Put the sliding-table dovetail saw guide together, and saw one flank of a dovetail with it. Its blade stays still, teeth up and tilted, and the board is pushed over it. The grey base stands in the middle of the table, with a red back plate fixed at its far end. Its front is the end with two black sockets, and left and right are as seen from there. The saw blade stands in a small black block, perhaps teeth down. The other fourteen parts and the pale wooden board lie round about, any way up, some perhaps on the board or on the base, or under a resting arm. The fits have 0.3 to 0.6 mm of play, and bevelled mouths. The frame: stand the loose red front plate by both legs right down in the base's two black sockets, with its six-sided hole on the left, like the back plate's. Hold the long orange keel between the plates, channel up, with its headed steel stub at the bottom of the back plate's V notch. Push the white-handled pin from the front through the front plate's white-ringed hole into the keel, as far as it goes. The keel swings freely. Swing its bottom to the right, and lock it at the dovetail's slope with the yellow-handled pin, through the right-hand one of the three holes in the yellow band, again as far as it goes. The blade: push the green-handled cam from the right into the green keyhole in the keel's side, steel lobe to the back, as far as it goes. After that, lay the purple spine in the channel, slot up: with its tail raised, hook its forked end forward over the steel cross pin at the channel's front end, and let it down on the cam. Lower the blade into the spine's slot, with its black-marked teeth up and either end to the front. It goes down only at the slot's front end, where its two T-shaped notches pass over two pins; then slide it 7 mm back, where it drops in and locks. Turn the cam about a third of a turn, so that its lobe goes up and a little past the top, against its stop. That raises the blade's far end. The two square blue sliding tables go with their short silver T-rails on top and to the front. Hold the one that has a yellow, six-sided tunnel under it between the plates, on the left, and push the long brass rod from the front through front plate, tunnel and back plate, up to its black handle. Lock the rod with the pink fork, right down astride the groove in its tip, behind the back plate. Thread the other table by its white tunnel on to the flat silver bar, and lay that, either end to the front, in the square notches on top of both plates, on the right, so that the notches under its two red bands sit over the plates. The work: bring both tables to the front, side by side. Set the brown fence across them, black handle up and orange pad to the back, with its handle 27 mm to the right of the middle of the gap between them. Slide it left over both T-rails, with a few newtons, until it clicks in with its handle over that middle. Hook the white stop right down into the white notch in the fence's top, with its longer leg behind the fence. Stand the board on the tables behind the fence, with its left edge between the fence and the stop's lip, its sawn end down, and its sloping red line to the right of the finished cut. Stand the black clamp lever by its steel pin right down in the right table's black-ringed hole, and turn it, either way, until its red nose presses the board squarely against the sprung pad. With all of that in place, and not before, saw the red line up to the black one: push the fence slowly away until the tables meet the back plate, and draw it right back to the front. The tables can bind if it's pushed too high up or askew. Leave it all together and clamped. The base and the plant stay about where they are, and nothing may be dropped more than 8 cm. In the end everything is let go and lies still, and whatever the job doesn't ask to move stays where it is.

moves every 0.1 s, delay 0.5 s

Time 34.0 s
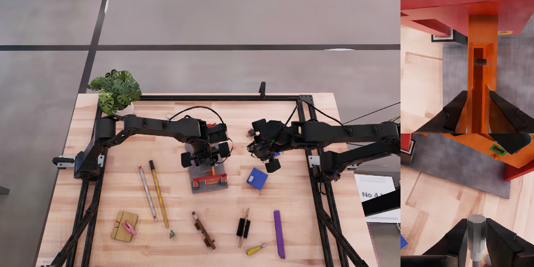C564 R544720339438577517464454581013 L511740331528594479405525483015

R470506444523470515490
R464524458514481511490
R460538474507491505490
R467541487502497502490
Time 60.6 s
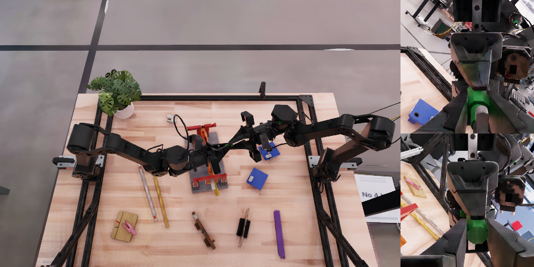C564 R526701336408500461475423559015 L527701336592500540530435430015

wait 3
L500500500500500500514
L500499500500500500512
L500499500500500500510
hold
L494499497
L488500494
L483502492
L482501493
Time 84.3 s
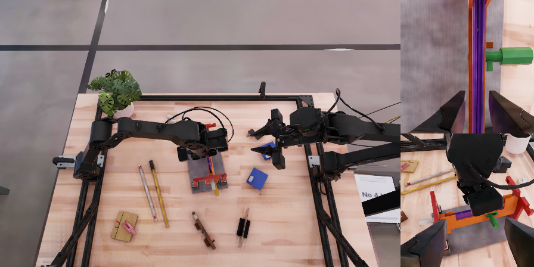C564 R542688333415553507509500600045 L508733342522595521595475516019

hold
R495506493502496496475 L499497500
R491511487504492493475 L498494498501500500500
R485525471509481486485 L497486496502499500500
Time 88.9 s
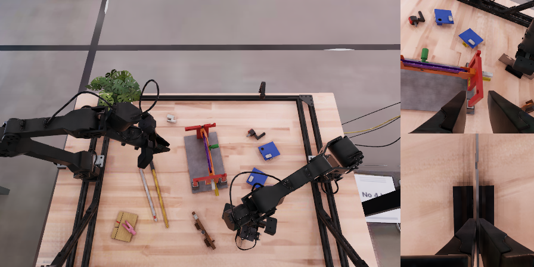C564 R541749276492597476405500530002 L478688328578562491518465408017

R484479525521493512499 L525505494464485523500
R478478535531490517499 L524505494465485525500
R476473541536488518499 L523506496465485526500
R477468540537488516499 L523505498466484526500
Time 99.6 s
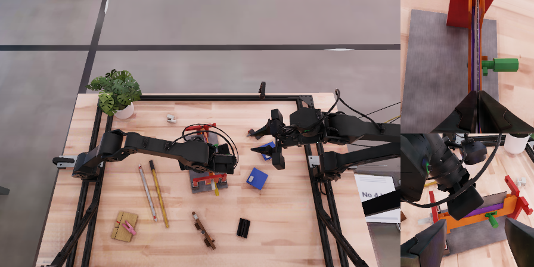C564 R542688333415553508510500600045 L507728340511585552596477517002

L501502500
hold
hold
hold
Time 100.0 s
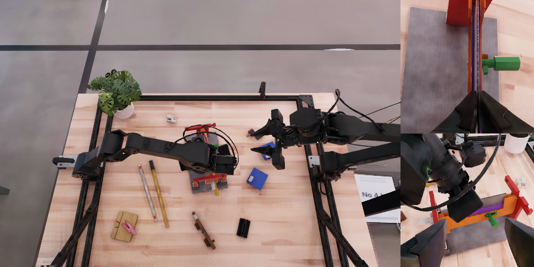C564 R542688333415553508510500600045 L507729340511585552596477517002

L499500501
L498499502
L498499503
L498500505
L499500506
L499499507
L499500506
L499502505
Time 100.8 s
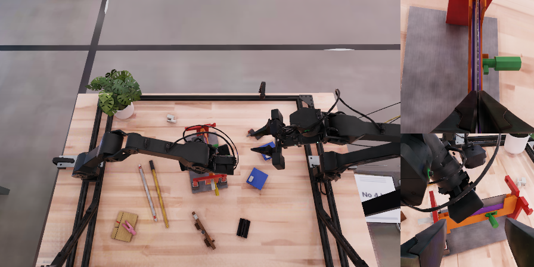C564 R542688333415553508510500600045 L508730340511585552596477517002

L499501503
L499500502
L499500502
hold
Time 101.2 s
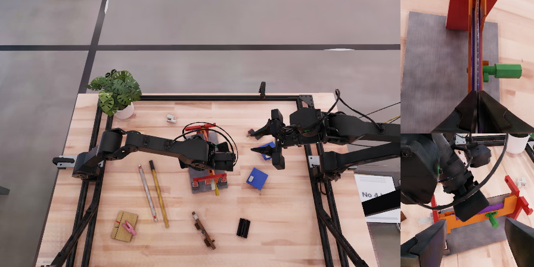C564 R542688333415553508510500600045 L507730343511585552596477517002

hold
hold
hold
hold
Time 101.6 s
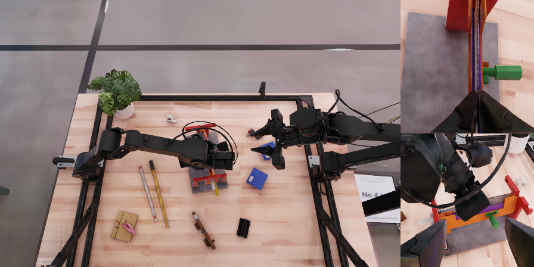C564 R542688333415553508510500600045 L507730343512585551596477517002

L500500501500500500514
L500500500500500500512
L499500500500500500509
hold
L500496497
L500493496
L498488492
L497483489
L494475491498508500533
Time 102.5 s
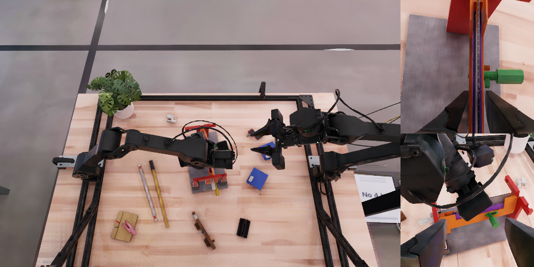C564 R542688333415553508510500600045 L507730344511585552596477517013

L490470494496517500533
L482461496497532499521
L475454496498541497500
R492505501495500499488 L470455495503546495500
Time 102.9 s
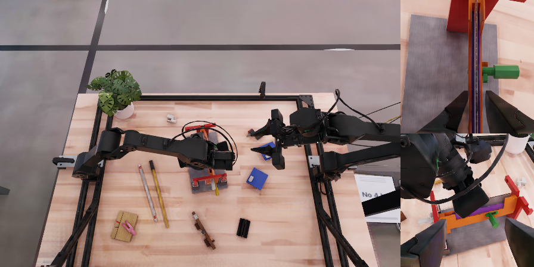C564 R542688333415553508510500600045 L506727342511585552596477517013

R484509502491500500488 L468459494506546493500
R468523508479501500492 L466466493512544491500
R456535514471501500500 L465470492515543488500
R456544522464501500500 L465476491519540486500
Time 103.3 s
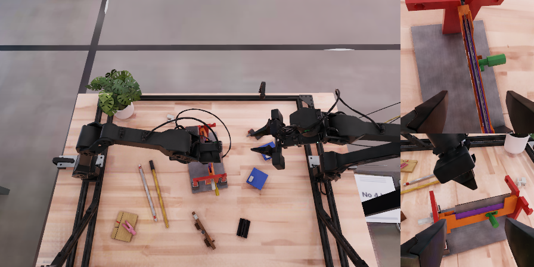C564 R542688333415553508510500600045 L501713339526587542597477488045

R462549527462501500500 L466478490522538485500
R475556533461502500500 L470485490523532485500
R485558533461501501500 L474488491522527486500
R498556527468501501500 L482494493516517490500
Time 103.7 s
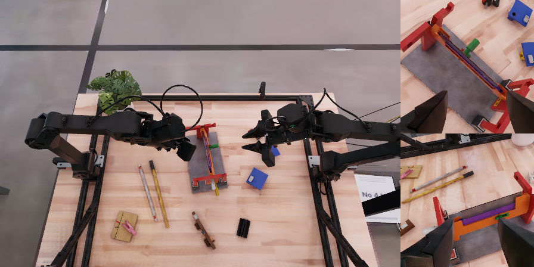C564 R533694336416554499512519597033 L488697337556580524568472432045

R506552519475500500500 L489496496510510493500
R508537509485500500500 L495498498504504497500
R507523503491499500500 L498499500
R503510500496500500500
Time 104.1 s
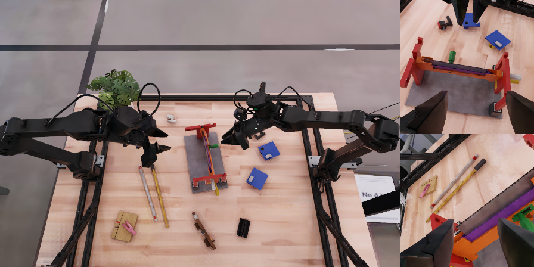C564 R520715347415546475515566574033 L475689333579561510521488403045

R501504500
hold
hold
hold
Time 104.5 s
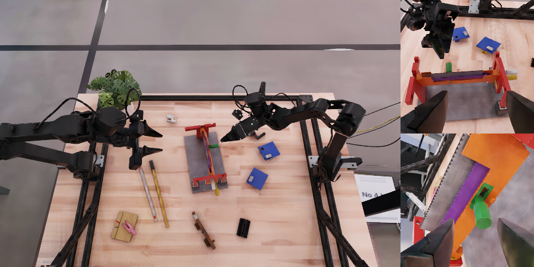C564 R522732354414536464515586549033 L471688332584554506507499400045

hold
hold
hold
R495504497499500501500
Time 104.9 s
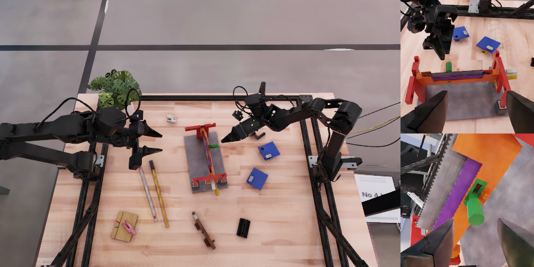C564 R522734354414535463515587547033 L471688332584554506508499400045

R490505496497500501500
R486506494496501501500
R485507493496501501500
R486506494
R487504495
R491502497
R495502498
R498501498
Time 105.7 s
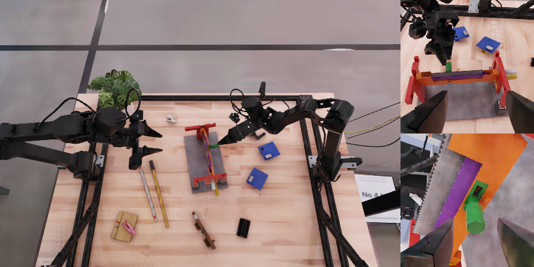C564 R518736352414533462514589544033 L471688332584554506508499400045

hold
R500500500500500500467
R500499501500500501467
R500500500500500500480
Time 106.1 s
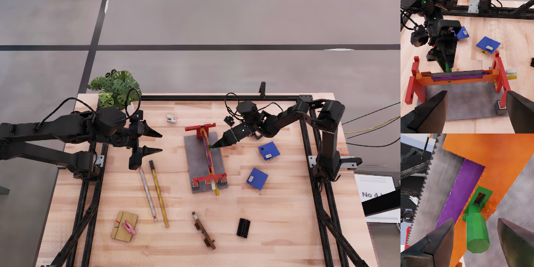C564 R514738350413532462514589543033 L471688332584554506508499400045

R500500500500500500486
R500500500500500500486
R500500500500500500486
hold
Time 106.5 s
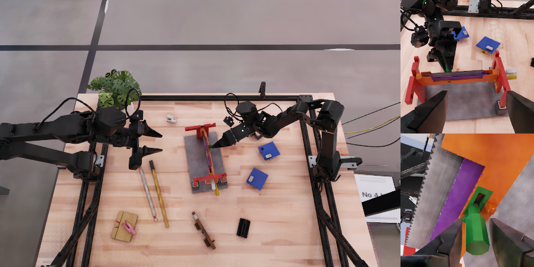C564 R514738350413532462514589543018 L471688332584554506508499400045

hold
hold
hold
hold
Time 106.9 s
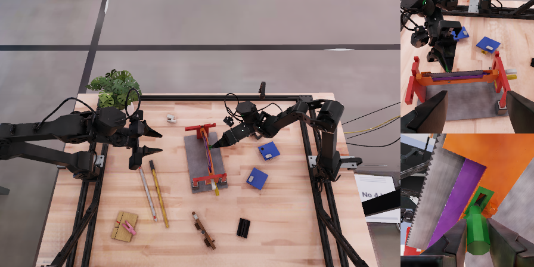C564 R514738350413532462514589543015 L471688332584554506508499400045

hold
R500500500508498501490
R499501500516497503490
R499500501529494505490
R500500500538492506490
R500499502543492507490
R500500501542492507490
R500500501541492506490
R500500501541492506490
